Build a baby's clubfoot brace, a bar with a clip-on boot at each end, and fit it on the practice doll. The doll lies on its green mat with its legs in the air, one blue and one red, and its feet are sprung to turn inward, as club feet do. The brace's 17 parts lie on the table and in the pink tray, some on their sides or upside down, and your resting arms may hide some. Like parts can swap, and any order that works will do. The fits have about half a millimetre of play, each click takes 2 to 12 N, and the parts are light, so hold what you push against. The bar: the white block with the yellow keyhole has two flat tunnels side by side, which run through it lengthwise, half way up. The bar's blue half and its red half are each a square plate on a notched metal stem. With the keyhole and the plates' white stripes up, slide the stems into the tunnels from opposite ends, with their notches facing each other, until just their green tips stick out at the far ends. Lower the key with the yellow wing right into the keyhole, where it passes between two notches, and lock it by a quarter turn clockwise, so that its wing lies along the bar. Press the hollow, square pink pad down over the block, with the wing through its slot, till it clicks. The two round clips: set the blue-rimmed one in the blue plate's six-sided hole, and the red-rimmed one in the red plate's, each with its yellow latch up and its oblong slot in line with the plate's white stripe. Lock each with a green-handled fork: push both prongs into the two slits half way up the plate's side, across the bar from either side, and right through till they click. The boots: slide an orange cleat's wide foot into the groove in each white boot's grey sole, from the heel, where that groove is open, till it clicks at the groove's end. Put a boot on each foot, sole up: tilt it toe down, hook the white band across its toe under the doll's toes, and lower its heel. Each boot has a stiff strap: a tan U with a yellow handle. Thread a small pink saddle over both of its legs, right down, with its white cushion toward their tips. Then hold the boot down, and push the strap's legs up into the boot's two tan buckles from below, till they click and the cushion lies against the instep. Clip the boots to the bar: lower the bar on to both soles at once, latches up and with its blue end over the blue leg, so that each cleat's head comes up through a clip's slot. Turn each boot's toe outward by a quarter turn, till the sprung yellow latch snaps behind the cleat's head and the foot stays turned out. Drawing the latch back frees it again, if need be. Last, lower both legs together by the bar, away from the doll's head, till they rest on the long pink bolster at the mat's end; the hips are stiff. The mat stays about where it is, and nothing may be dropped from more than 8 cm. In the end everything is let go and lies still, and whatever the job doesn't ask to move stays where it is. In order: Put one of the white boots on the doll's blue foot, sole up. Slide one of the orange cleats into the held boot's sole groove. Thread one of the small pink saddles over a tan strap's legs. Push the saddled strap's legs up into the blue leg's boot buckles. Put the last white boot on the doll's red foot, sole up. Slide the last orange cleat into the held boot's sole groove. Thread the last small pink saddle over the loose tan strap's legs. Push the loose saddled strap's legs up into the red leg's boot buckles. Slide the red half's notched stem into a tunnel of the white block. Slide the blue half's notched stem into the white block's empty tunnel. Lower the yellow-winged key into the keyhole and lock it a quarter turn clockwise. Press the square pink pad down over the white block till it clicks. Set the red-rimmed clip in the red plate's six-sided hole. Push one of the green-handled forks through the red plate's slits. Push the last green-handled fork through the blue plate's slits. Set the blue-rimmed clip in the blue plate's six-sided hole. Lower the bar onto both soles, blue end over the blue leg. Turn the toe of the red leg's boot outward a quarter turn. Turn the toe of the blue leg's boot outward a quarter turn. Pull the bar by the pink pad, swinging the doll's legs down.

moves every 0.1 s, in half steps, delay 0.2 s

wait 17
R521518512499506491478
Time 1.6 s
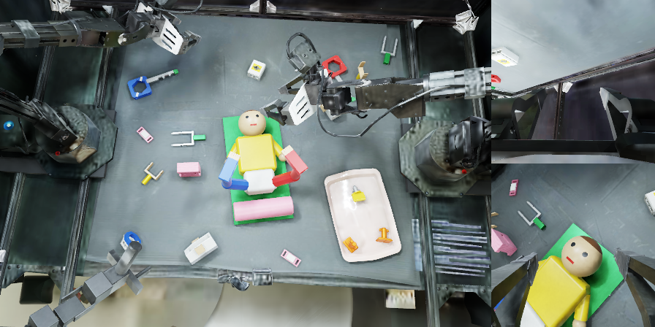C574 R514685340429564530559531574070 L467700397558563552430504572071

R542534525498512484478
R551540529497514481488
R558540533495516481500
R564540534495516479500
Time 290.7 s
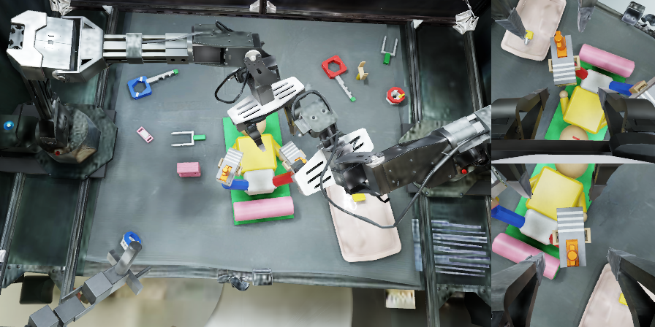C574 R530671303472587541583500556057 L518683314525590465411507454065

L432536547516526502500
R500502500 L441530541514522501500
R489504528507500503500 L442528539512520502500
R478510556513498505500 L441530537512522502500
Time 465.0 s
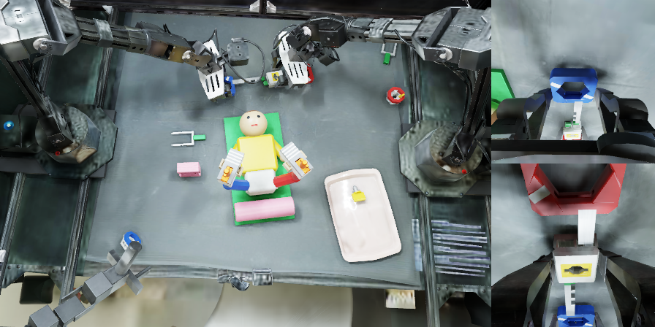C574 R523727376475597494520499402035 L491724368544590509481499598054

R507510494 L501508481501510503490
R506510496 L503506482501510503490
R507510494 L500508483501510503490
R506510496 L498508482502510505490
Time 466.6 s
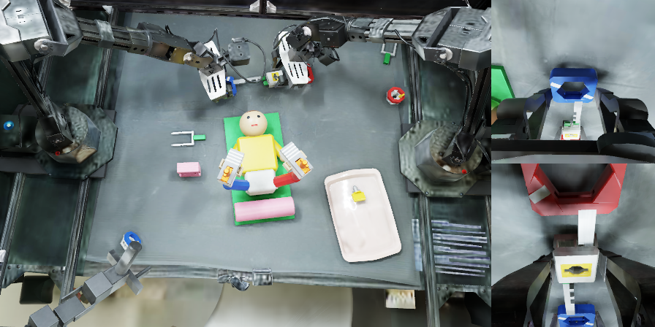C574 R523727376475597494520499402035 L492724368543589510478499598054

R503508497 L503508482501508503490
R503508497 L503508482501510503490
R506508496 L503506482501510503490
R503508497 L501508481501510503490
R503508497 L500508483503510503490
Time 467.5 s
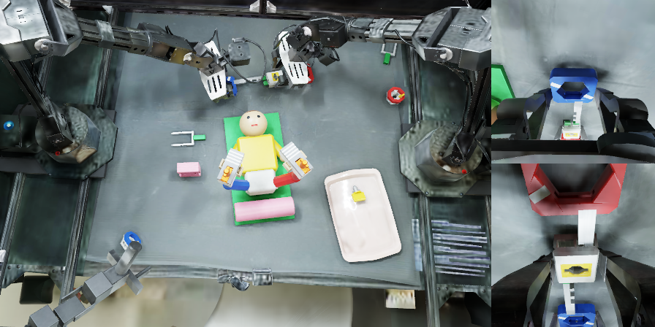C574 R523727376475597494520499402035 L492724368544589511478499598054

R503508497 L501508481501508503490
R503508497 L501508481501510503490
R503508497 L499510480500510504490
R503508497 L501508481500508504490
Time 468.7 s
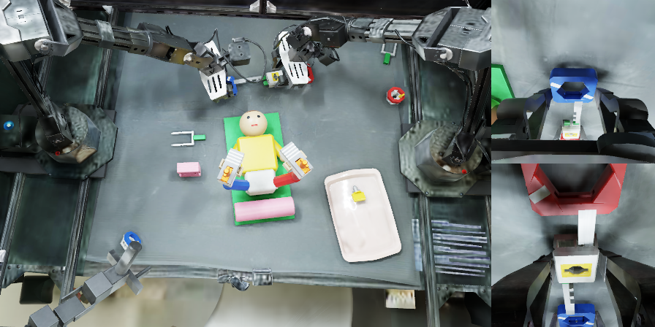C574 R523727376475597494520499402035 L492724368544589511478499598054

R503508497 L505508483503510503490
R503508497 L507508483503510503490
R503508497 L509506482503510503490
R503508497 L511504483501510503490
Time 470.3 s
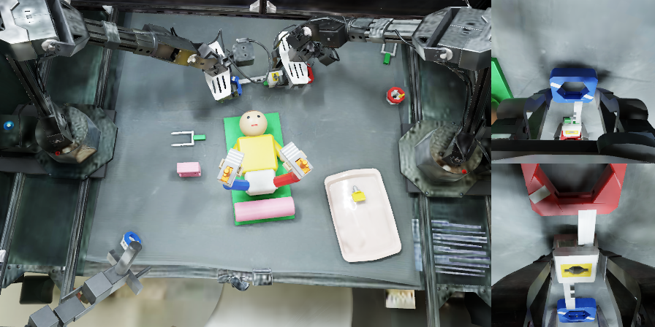C574 R523727376475597494520499402035 L496725369546588512478498598054

R503506497 L503506482503510503490
R505508498 L503508482503510503490
R505508498 L503506482503510503490
R503506497 L503506482501508503490
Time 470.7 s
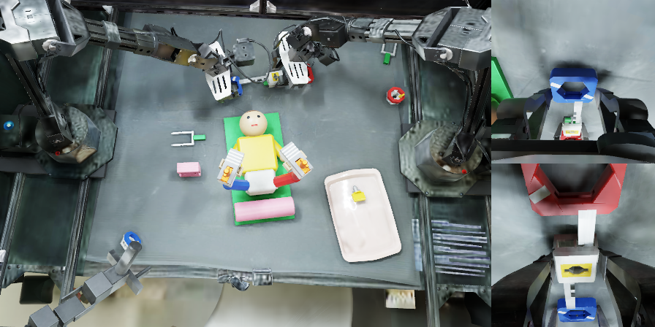C574 R523727376475597494520499402035 L496725369546588512478498598054

R501506498 L501508481501508503490
R501506498 L504506480501510503490
R501506498 L503506482501508503490
R501506498 L502508479500508504490
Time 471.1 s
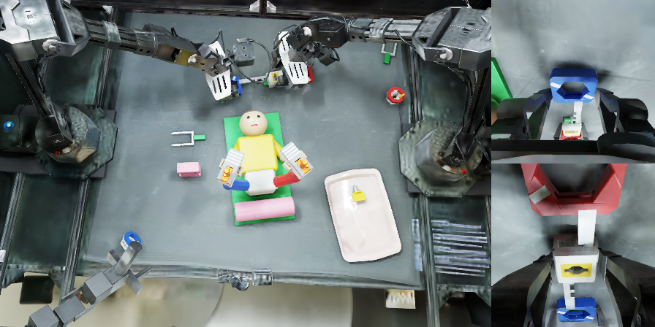C574 R523727376475597494520499402035 L496725369546588512479498598054

R503506497 L503506482501510503490
R503506497 L503506482501510503490
R503506497 L503506482501510503490
R503506499 L503508482503510503490
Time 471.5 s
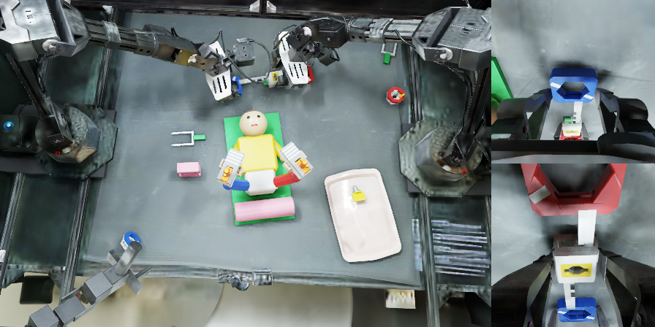C574 R523727376475597494520499402035 L496725369546588512478498598053

R503506497 L503506482503510503490
R503506497 L510506485504510501490
R503506497 L517506485502508501490
R504506500 L515508484502508501490
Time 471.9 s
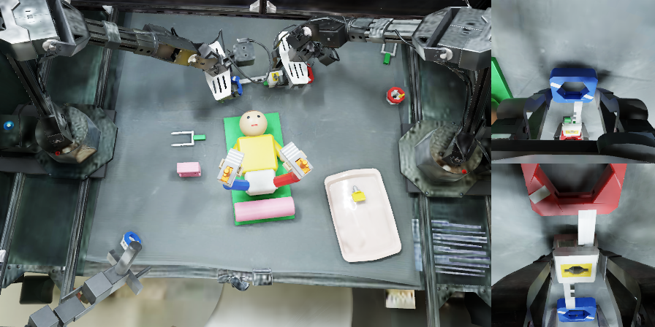C574 R523727376475597494520499402035 L496725369546588512479498598053

R503506497 L517506485502508501490
R503506497 L520506486503508499490
R503506499 L517508485503508499490
R503506499 L520506486503508499490
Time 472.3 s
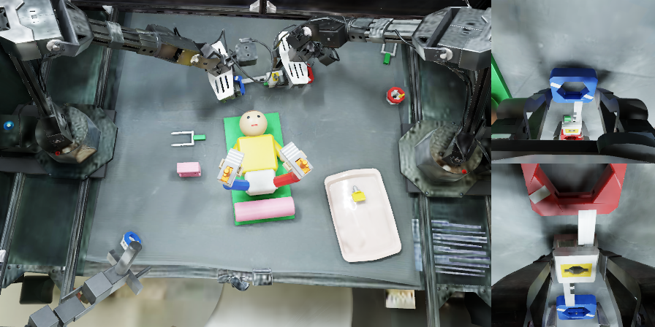C574 R523727376475597494520499402035 L498725369547587512479498598053

R503506497 L520504488503508499490
R505506498 L516506487502508501490
R501506498 L512504485502508501490
R503506499 L508504484502510501490
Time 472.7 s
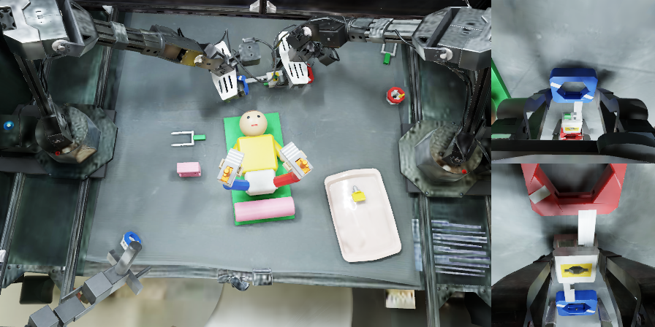C574 R523727376475597494520499402035 L501726370548587512478498598053

R501506498 L506502485502508501490
R503506497 L504504484502508501490
R503506497 L504504484504510501490
R501506498 L506504485504510501490
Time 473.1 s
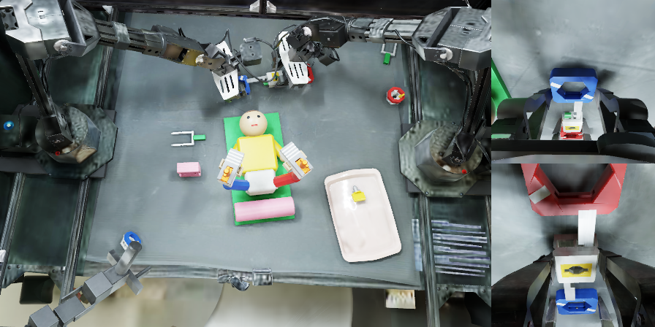C574 R523727376475597494520499402035 L501726370549586512478499598053

R501506498 L506502485504510501490
R501506498 L503504486502508501490
R503506497 L503504486504508501490
R503506499 L503502486504510501490
R503506499 L504504484503510503490
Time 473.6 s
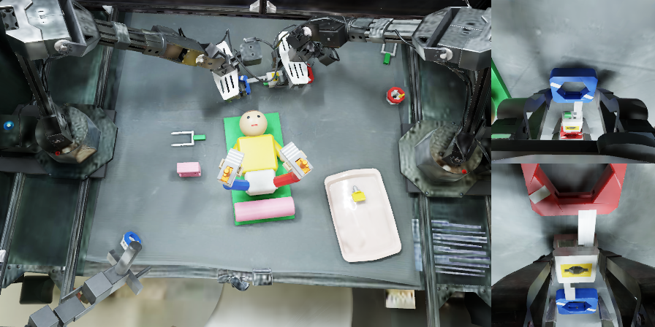C574 R523727376475597494520499402035 L502726370549586512478499598053

R503506499 L504504484501508503490
R503506499 L504502484501508503490
R503506497 L504504484502508501490
R501506498 L504504484502508501490
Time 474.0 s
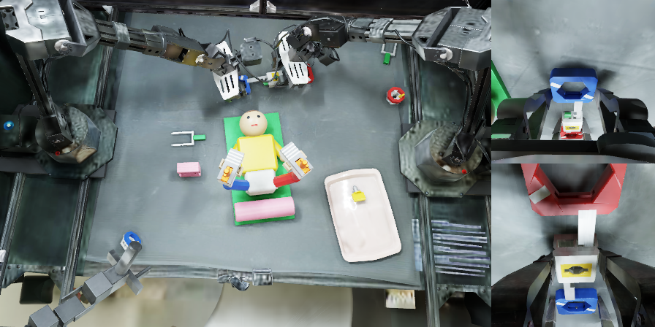C574 R523727376475597494520499402035 L502726370549586512479498598053

R501506498 L510504485503508503490
R503506497 L516502487503510503490
R503506497 L514504486501508503490
R503506497 L516502487502508501490
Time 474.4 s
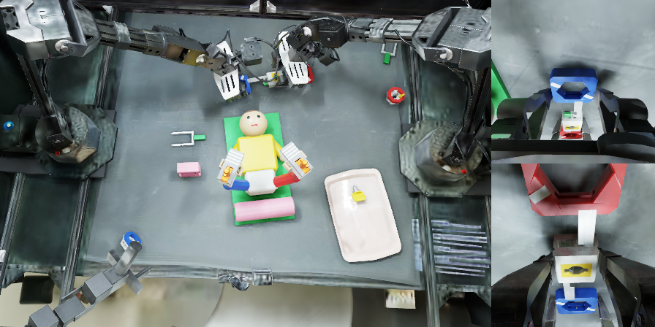C574 R523727376475597494520499402035 L502726370549586512478498598053

R503506497 L516504487502508501490
R503506499 L516502487502508501490
R503506497 L516502487503508503490
R501504496 L518502488503508503490
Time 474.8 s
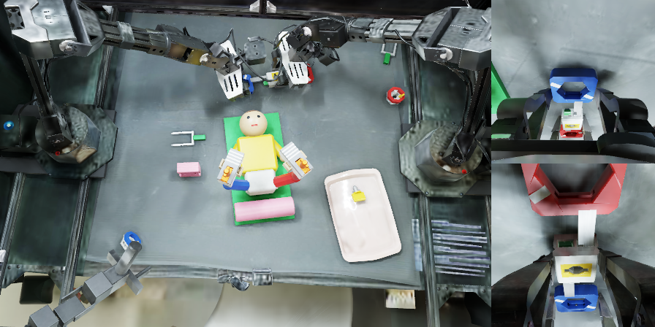C574 R523727376475597494520499402035 L504726370549586512479498598053

R501506498 L516502487504508501490
R503506499 L510504485502508501490
R503506497 L508502484502508501490
R501506498 L507504483501508503490
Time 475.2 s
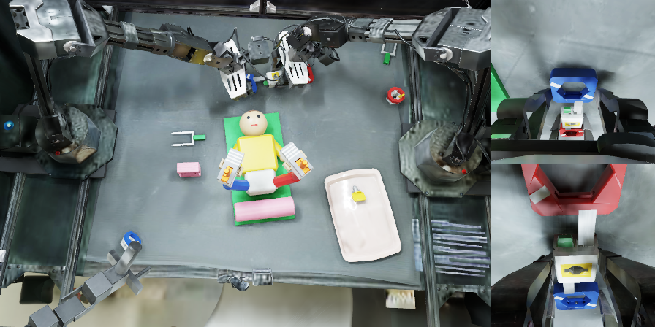C574 R523727376475597494520499402035 L506726371549586512479498598053

R503506499 L505504483501508503490
R503506497 L504502484502508501490
R503506499 L504502484502508501490
R501506498 L502504484503510503490
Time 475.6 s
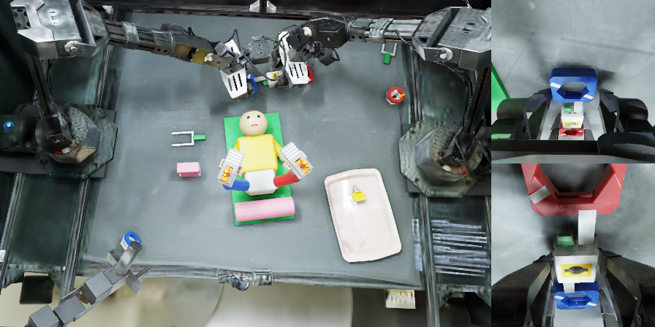C574 R523727376475597494520499402035 L506726371549586512478499598053

R503506499 L504504484503510503490
R503506497 L505502483504510501490
R503506497 L504504484504508501490
R503506497 L504502484504508501490
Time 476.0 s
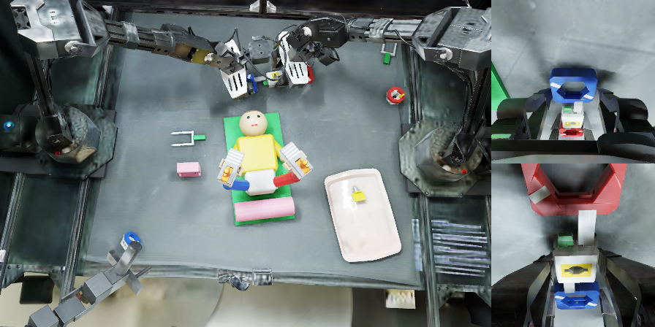C574 R523727376475597494520499402035 L506726371549586512478499598053

R501506498 L504502484502508501490
R503506497 L504502484502508501490
R501506498 L504502484502508501490
R503506497 L502502484503508503490
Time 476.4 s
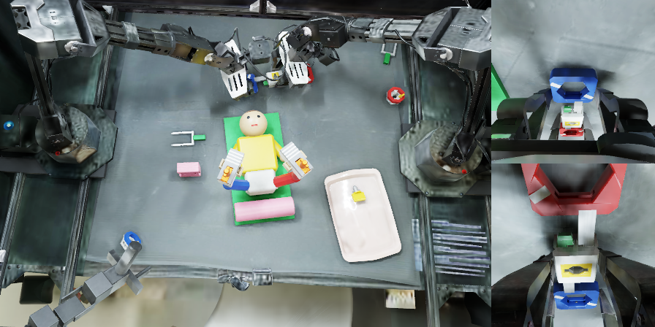C574 R523727376475597494520499402035 L507726371549586512478498598053

R503506497 L502502484503508503490
R503506499 L503504482503510503490
R503506497 L502504484502510501490
R503506497 L503502482502508501490
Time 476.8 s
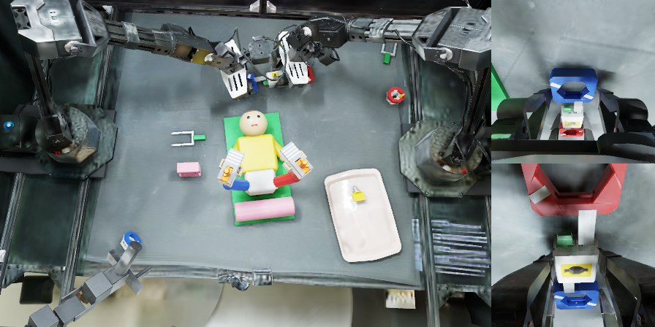C574 R523727376475597494520499402035 L507726371549586512478498598053

R501506498 L502502484501508503490
R503506497 L503504482501508503490
R503506497 L502504484501508503490
R506508496499500497526 L503502482502508501518
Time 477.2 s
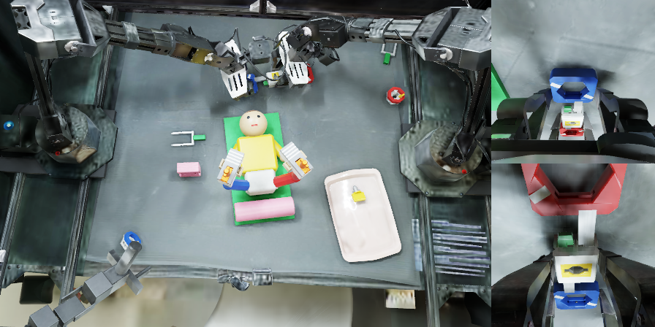C574 R523727376475597494520499402035 L507726371549586512479498598053

R507512494499498497526 L504506480501508503518
R505510493497498497522 L501506481503508503516
R500500500500500500505 L500500500500500500500
R500500500 L500500500
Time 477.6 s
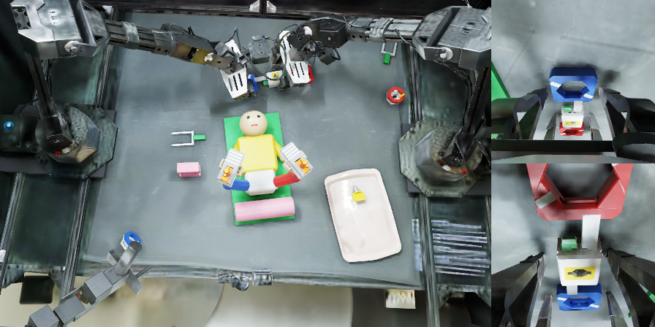C574 R523727377475597495520500402058 L507725371549586512478499598069

L501502496
L502502490
L502502488501506503500
L500508485499504502500
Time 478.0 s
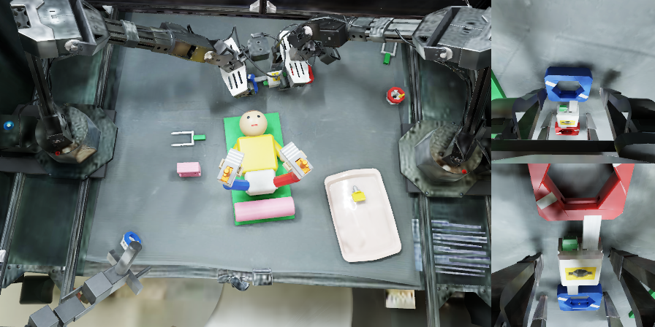C574 R523727377475597495520500402060 L506725372549586513476500597070

L498508484
L497508486
L495508485500506504500
L494512483500506504500
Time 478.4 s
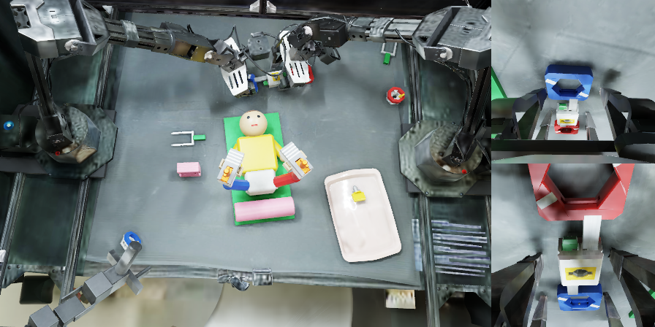C574 R523727377475597495520500402060 L507725373550586513474500597070

L495510485500506504500
L496510483500506504500
L494512483500506504500
L496508483500508504500
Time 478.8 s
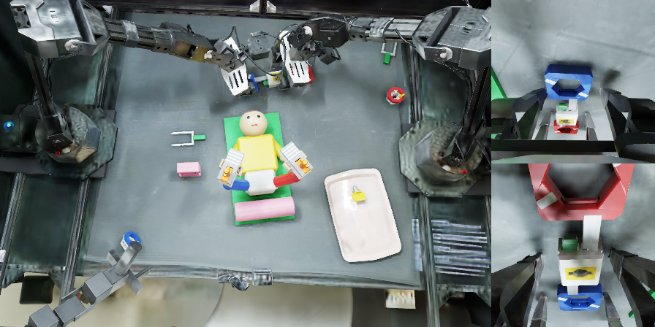C574 R523727377475597495520500402060 L507725373550586513474501596070

L496508483500508504500
L496508483502508505500
L499506487503508503500
L498508484503508503500
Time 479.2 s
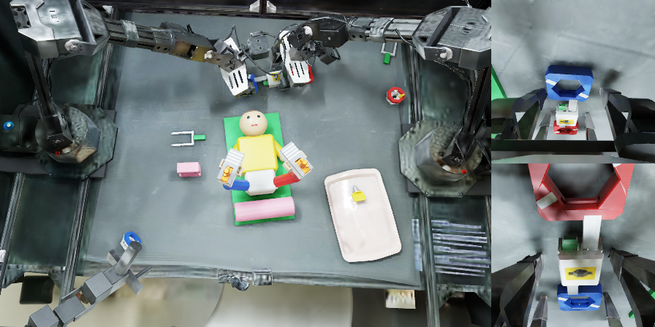C574 R523727377475597495520500402060 L507725373550586513473501596070

L498508484501508503500
L498508484501508503500
L496508483501508503500
L495510485502508505500
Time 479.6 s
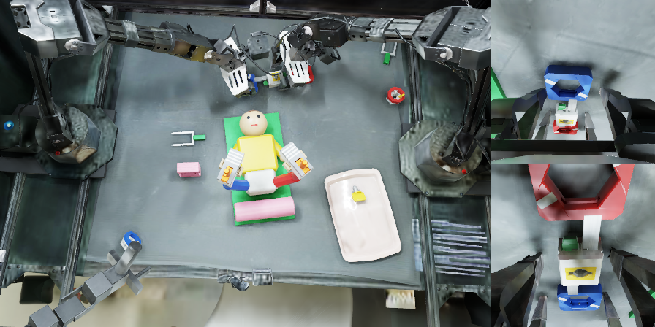C574 R523727377475597495520500402060 L507725373550586513473501596070

L495508485502506505500
R500500500 L496510483502508505500
L496510483500508504500
L497508481501508503500
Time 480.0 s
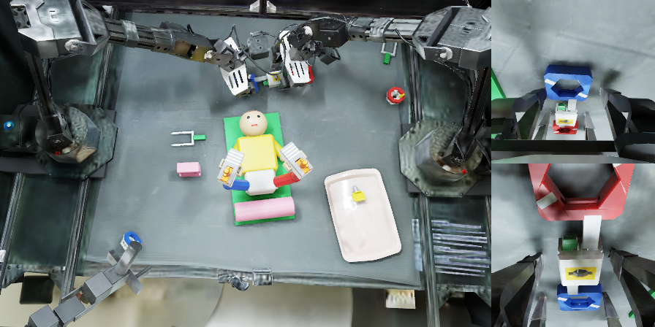C574 R523727377475597495520500402060 L507725373550586513473501596070

L496508483501508503500
L496510483502508505500
L496510483502508505500
L494510483502508505500
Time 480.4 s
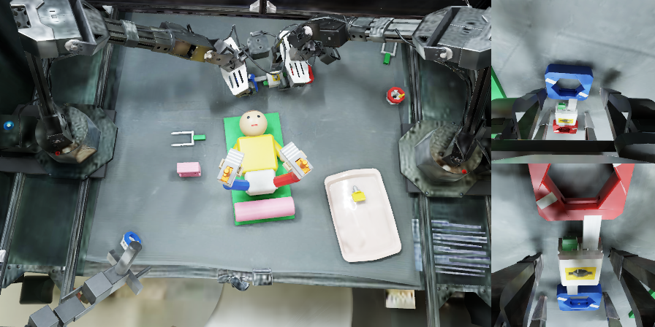C574 R523727377475597495520500402060 L507725373550585513473501596070

L495510481500508504500
L496510483500508504500
L497510481500508504500
L496510483500508504500
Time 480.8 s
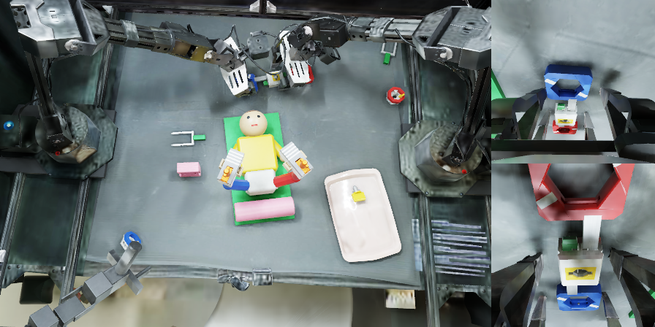C574 R523727377475597495520500402060 L507725373550586513473501596070

L496510483502508505500
L496508483502508505500
L496510483500508504500
L497510481501508503500
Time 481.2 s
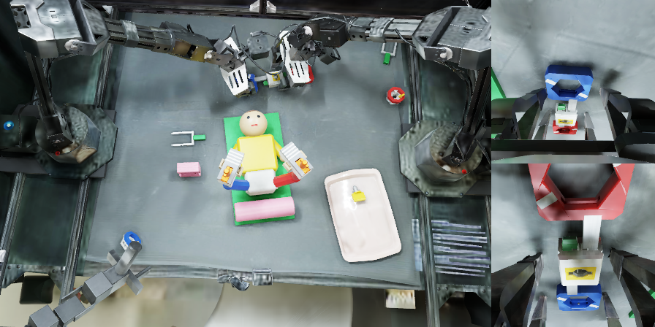C574 R523727377475597495520500402060 L506725373550586513473501596070

L497510481501508503500
L496510483502510505500
L495510481502510505500
L494510483502510505500
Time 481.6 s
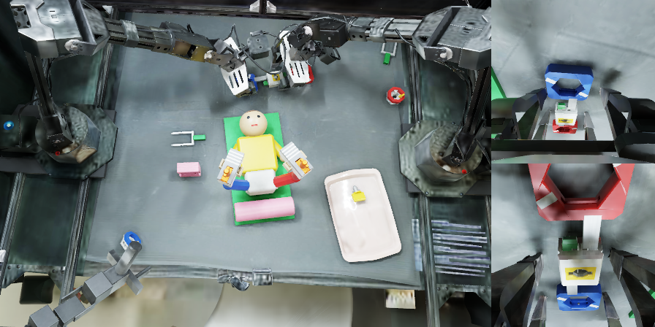C574 R523727377475597495520500402060 L507725373550585513473501596070

L496510483502508505500
L496510483502508505500
L496508483501508503500
L497508481500508504500
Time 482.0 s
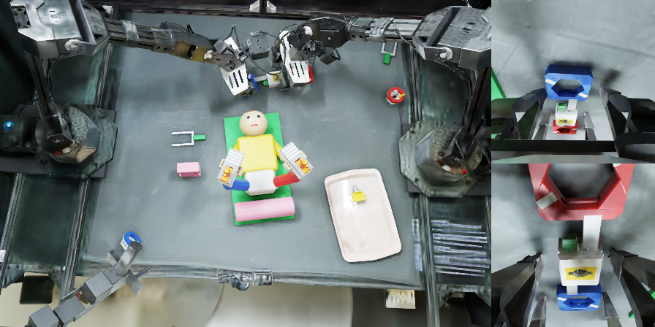C574 R523727377475597495520500402060 L507725373550586513473501596070

L496508483500508504500
L496510483502508505500
L496510483502508505500
L497510481501508503500
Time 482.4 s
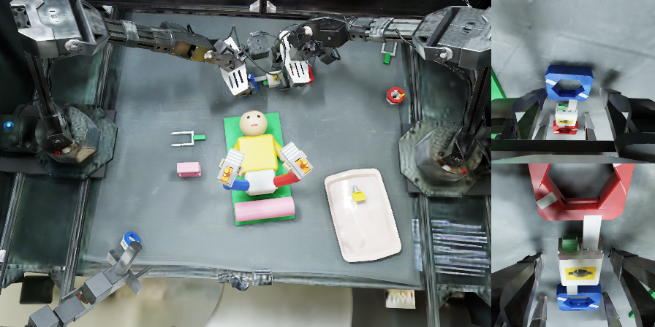C574 R523727377475597495520500402060 L507725373550586513473501596070

L498508482501508503500
L498510484501508503500
L496510483502508505500
L496508483502508505500
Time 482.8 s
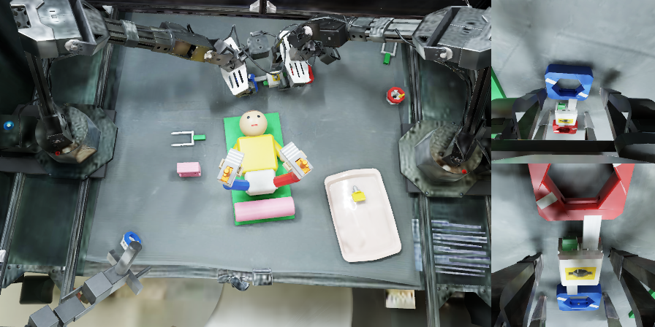C574 R523727377475597495520500402060 L507725373550585513473501596070

R504472500500500500487 L499506474498508499500
R511444500500500500487 L505502465497508492500
R512420492503492503493 L502504468500508489500
R504400484510486508500 L499502476503508486500
